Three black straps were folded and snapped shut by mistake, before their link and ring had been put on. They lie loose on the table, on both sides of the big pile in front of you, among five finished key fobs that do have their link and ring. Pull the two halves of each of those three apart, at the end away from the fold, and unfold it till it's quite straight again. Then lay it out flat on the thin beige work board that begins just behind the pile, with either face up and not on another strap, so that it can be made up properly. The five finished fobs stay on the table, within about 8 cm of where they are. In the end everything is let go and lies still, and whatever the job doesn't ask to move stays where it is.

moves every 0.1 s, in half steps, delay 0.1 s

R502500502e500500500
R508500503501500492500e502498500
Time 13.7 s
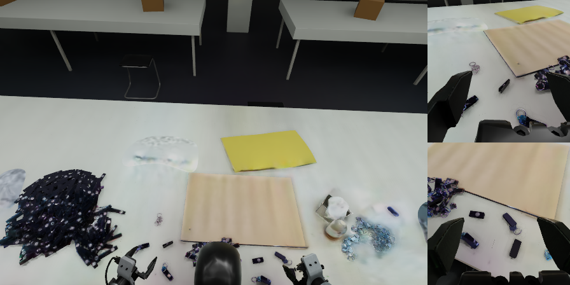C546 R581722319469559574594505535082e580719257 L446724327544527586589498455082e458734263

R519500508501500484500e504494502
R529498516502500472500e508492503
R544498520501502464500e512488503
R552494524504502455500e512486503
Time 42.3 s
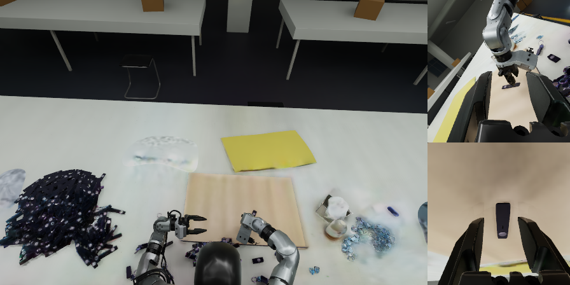C546 R551759370519593533413500550037e568699320 L501722351600502499498567426037e449724308

R496494502
R496496500
hold
hold
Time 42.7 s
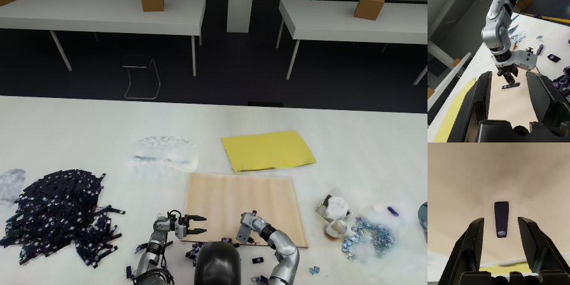C546 R551758370518593533414499550037e568699320 L501722351600502499498567426037e449724308

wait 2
R500500500500502502500e502500500
R500500494500508506500e508500495
R499502484499518514500e517502489
R500506470498528522500e529504482
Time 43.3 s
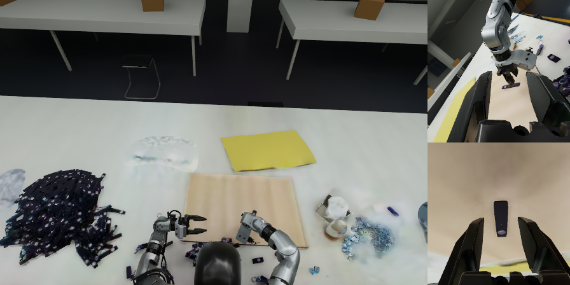C546 R551758369517593533416496554037e570699319 L501722351600502499498567426037e449724308

R501508458494538529500e536504475
R504504448493546533500e540500471
R505502437491552533500e541498466
R508504425486554529500e541498462
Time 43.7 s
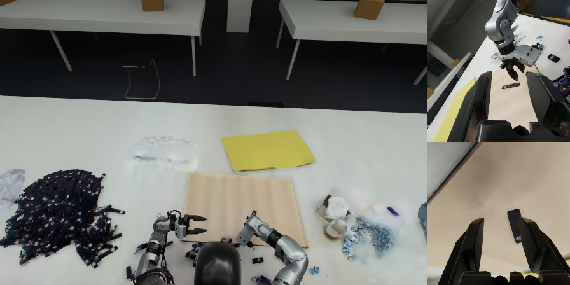C546 R553758361508596526435486575037e576699314 L501722351600502499498567426037e449724308

R509504417482554526500e539496461
R517502412478554522500e537494461
R515502408477550516500e531492463
R517500410477544512500e527490466
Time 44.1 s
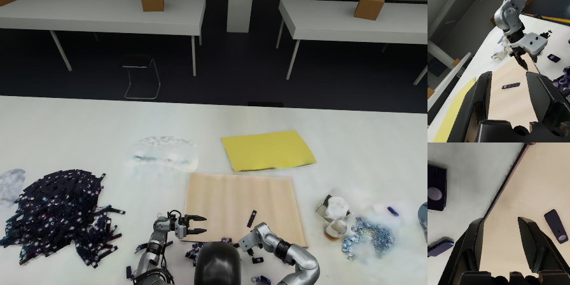C546 R556758348503599515462488592037e582697308 L501722351600502499498567426037e449724308

R511500417479536508500e522492470
R511500433480528504500e516494477
R504502453486518501500e509498487
R502504476492508501500e503500494
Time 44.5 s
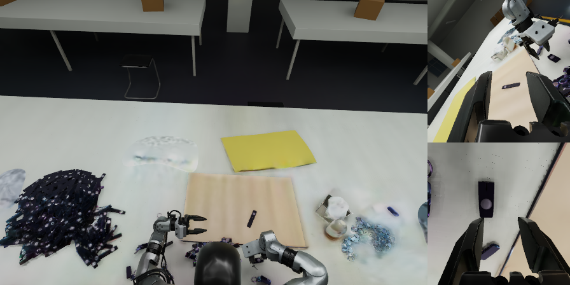C546 R559758336501600503482497598037e586696304 L501722351600502499498567426037e449724308

R501504486
R501504492
R501504494
R501506494
